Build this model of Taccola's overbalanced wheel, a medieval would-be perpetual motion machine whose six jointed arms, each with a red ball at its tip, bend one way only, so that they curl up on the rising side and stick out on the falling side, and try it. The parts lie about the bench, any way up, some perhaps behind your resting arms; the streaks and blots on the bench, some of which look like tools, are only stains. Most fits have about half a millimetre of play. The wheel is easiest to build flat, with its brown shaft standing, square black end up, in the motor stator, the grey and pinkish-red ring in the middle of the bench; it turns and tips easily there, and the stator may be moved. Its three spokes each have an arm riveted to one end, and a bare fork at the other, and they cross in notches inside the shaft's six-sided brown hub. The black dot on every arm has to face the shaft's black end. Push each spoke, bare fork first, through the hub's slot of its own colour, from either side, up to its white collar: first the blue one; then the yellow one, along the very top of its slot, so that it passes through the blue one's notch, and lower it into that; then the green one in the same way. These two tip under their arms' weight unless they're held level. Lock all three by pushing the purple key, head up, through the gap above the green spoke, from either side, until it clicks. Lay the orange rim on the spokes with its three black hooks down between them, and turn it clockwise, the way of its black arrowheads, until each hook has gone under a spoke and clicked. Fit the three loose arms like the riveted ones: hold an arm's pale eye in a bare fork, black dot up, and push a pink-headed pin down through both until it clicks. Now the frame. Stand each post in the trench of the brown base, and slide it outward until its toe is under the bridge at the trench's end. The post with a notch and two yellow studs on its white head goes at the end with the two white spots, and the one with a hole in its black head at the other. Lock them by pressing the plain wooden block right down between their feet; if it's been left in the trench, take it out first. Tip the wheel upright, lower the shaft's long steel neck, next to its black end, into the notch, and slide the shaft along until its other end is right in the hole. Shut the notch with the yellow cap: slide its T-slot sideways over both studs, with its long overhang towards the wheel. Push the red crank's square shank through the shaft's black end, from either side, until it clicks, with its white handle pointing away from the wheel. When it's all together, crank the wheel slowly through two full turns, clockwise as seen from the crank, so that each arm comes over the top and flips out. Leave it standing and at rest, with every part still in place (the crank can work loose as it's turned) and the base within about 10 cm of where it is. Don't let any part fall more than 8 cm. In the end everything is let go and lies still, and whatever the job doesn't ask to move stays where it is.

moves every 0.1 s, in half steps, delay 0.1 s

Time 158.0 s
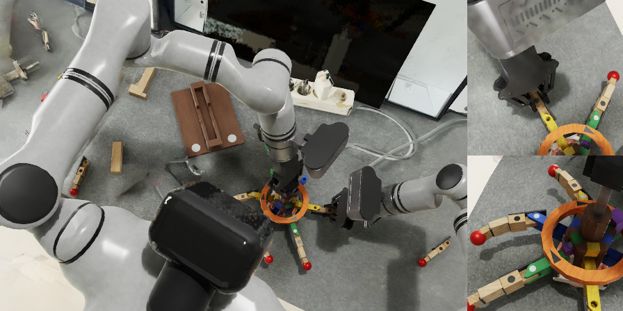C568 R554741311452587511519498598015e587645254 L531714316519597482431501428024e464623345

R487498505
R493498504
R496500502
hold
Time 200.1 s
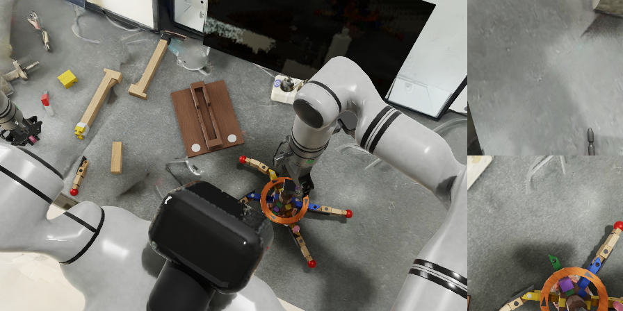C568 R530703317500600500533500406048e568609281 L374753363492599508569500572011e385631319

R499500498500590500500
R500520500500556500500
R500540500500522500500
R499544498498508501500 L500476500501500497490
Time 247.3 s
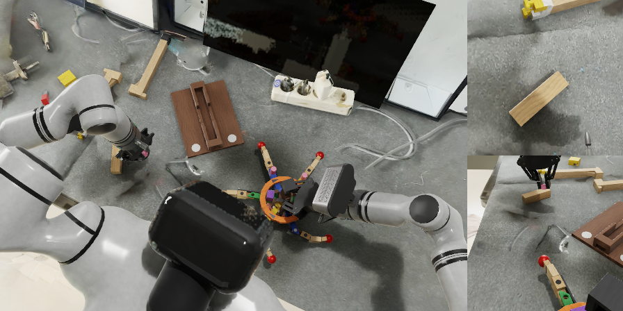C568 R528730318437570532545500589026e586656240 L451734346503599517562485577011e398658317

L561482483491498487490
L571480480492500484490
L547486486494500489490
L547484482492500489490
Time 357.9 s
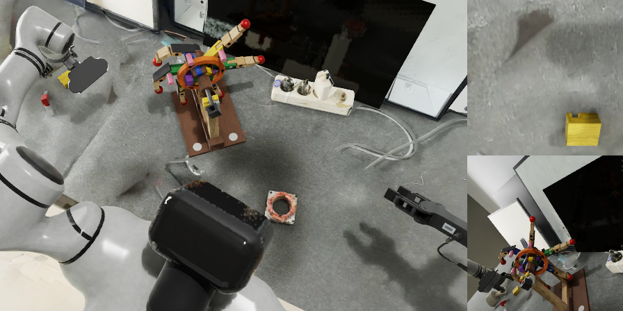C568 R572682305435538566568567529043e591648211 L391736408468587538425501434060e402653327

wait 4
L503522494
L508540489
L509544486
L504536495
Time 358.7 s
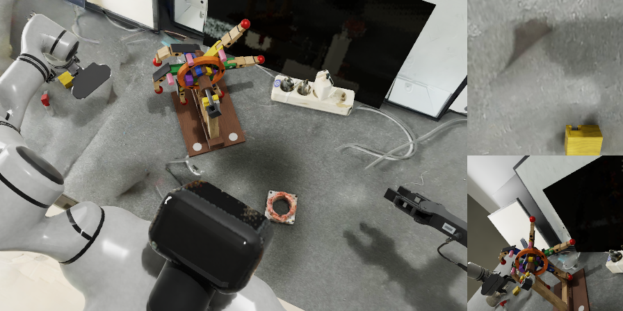C568 R572682305435538566568567529043e591648211 L391741406467587538425501434060e404655326

L499528503
L501522506
L501516506
L502508504
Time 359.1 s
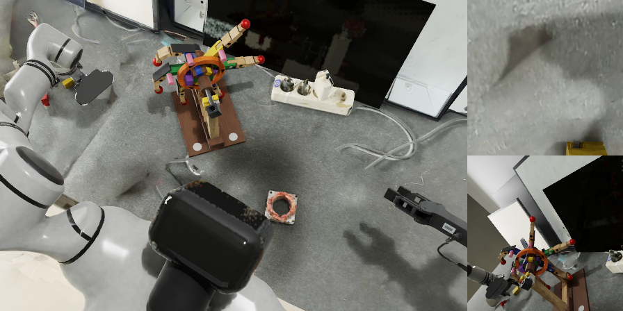C568 R572682305435538566568567529043e591648211 L391747406467587538425501433060e406657327

L500508504
L499510507
L498512505
L499512507
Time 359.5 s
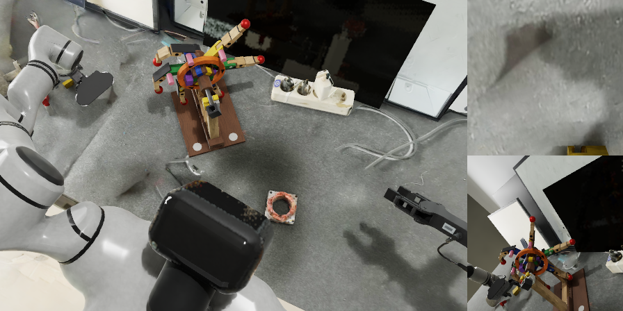C568 R572682305435538566568567529043e591648211 L390749407467587538425501434060e408657327

L500508504
L504502503499502498460
L504500503499502498460
L499500503500500500460
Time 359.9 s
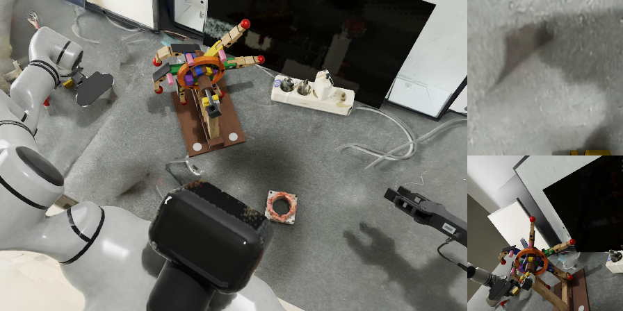C568 R572682305435538566568567529043e591648211 L390750407468587537425500434042e409658328

L500498504500500500465
L502498504500500500464
L501498502502500499464
hold
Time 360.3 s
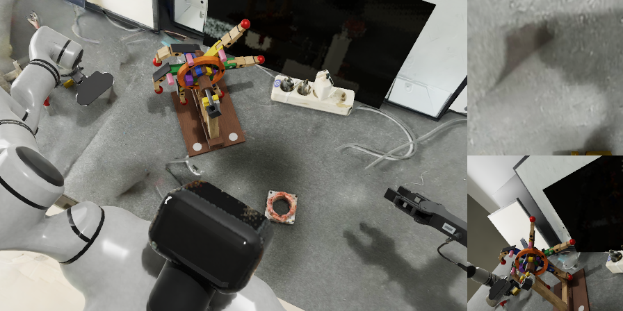C568 R572682305435538566568567529043e591648211 L390750407468587537425500434037e409658328

hold
hold
L499498503
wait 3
L500468500
L500440500498502501490
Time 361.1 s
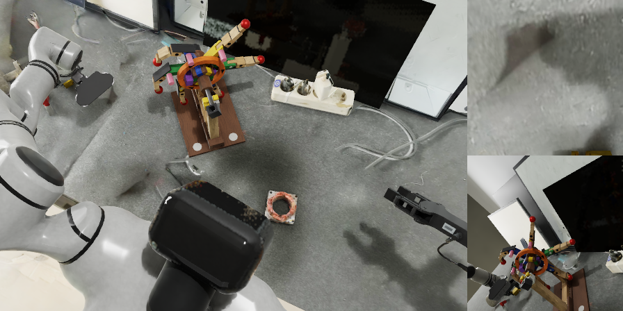C568 R572682305435538566568567529043e591648211 L391749407468587538425501434037e408657328

L497408499494512501490
L497390495491522500490
L501380493491524500490
L505382488489524501490
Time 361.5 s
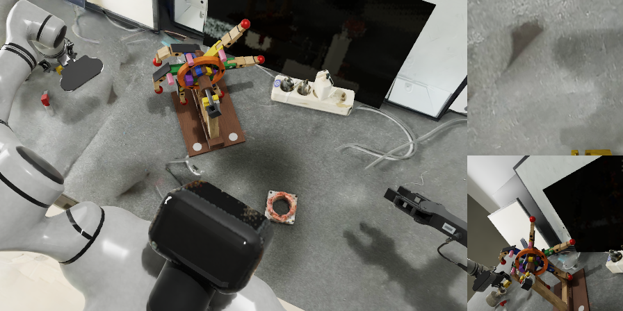C568 R572682305435538566568567529043e591648211 L392730407473589537417499444037e399649327

L515384485489526501490
L520384482491528500490
L528388476490530498490
L533390473490530498490
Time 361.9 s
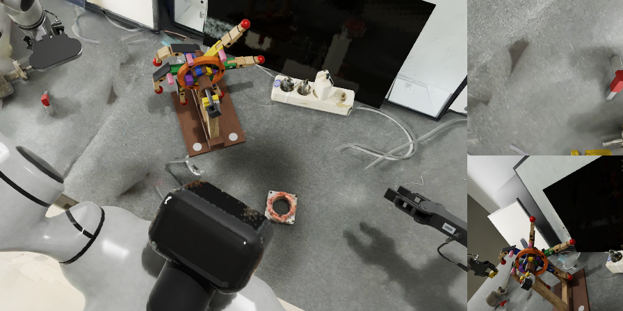C568 R572682305435538566568567529043e591648211 L397707404481592535407495462037e392635327

L542396468493532499490
L549398465493536499490
L556408456492538498490
L563414457494538497490
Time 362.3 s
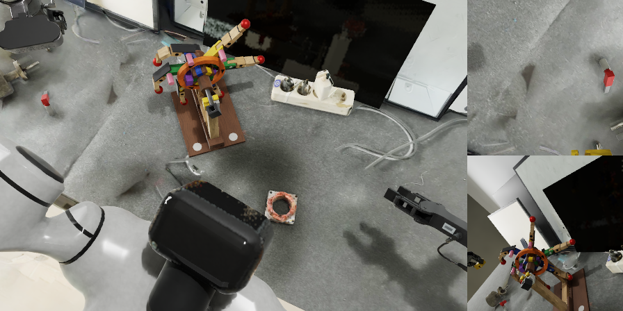C568 R572682305435538566568567529043e591648211 L407686397492594533401496487037e389623327

L568426452494538497490
L572432452494538497490
L566450458495534496490
L560464463498530496490
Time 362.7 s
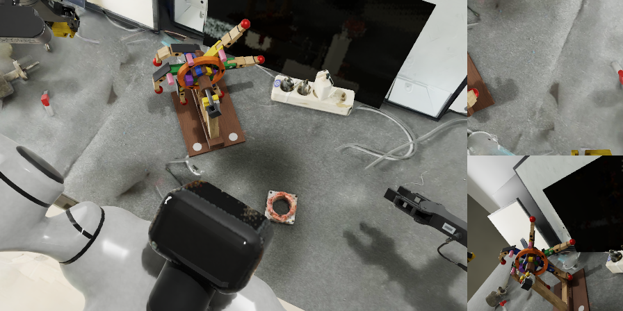C568 R572682305435538566568567529043e591648211 L420672388502595530401498512037e389615327

L552474465498526496490
L555478466500528496490
L558482464500530496490
L553486467498526496490
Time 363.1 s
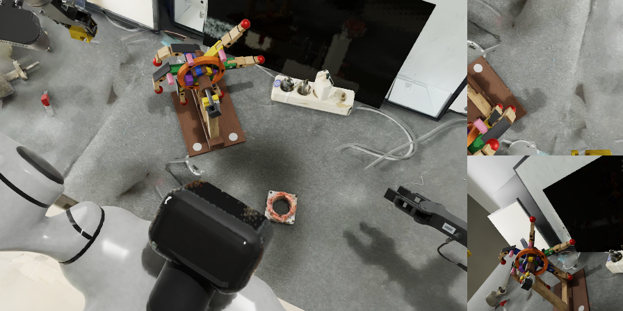C568 R572682305435538566568567529043e591648211 L433666380512595527406502535037e390612328

L553492467501526497490
L560498463503530496490
L554502469500526496490
L556508473502526495490e502502504
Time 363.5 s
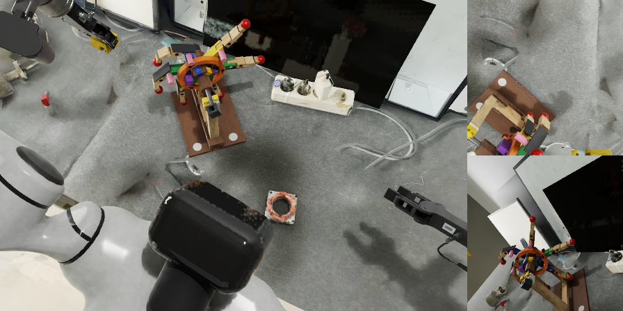C568 R572682305435538566568567529043e591648211 L444664373519595525415504552037e391613329

L560514468503530494490e502508504
L548512472502524495490
L548522475502524495490
L557530474503532494490
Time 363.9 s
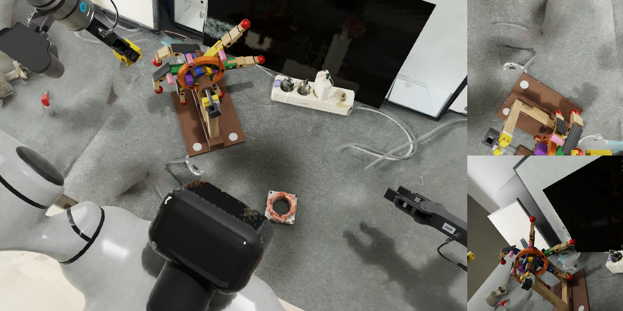C568 R572682305435538566568567529043e591648211 L455667368527594523426505567037e392615330

L547528477503526494490
L544534481503524494490
L547546482506528494490
L541540483504522495490
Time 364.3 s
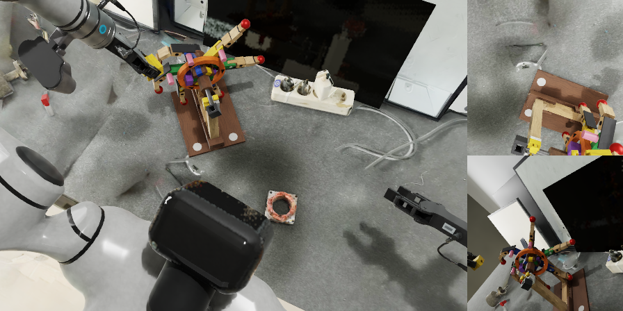C568 R572682305435538566568567529043e591648211 L464673364535592520441505581037e393622331

L536546487503522494490
L538556491506526494490
L535558488505522493490e500546487
L530552493505520493490e496540484
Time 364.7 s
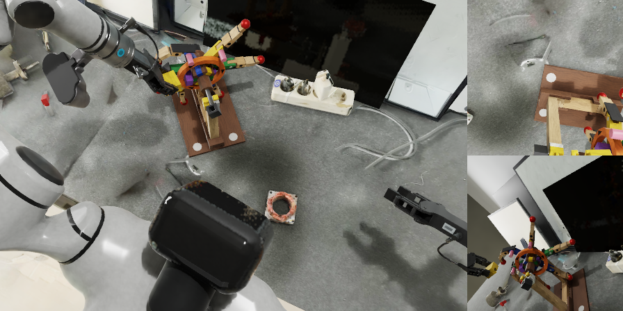C568 R572682305435538566568567529043e591648211 L471682362540590517455503589037e394630331

L520550499504516495490
L517542498503512496490
L515534499503510496490
L513528500503508496490
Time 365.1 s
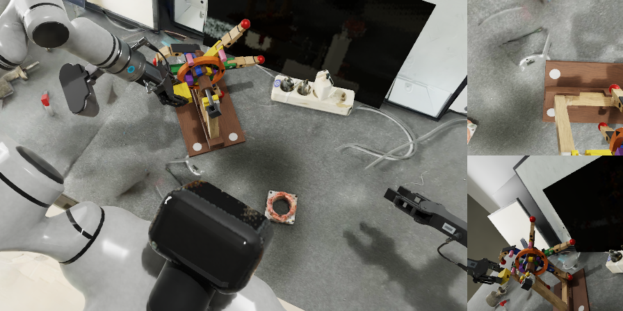C568 R572682305435538566568567529043e591648211 L476693361546588515468500595037e394638328

L506516499
L504512500
L508514502
L510516502
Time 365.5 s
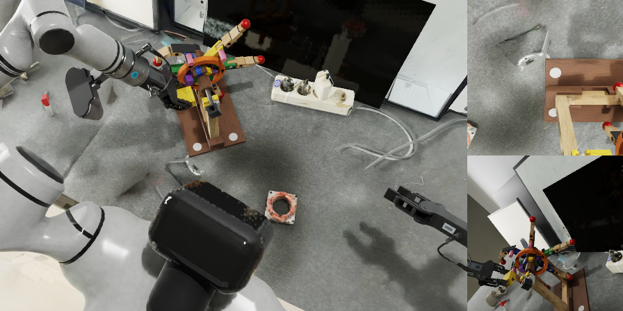C568 R572682305435538566568567529043e591648211 L477696361547587515470500595037e394641327

L510512502
L510512502
L510512502
L507508501
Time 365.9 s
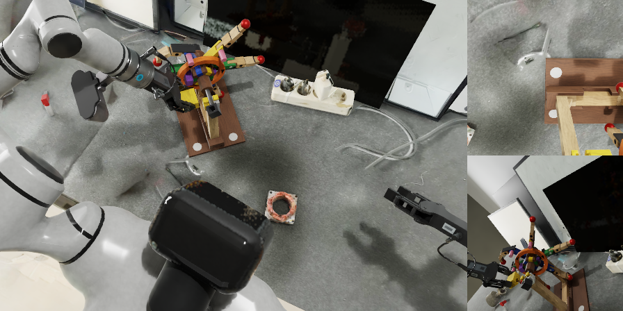C568 R572682305435538566568567529043e591648211 L479699362547587515470500595037e396643327

L504504500
hold
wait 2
L505498502499502498509
L508496502
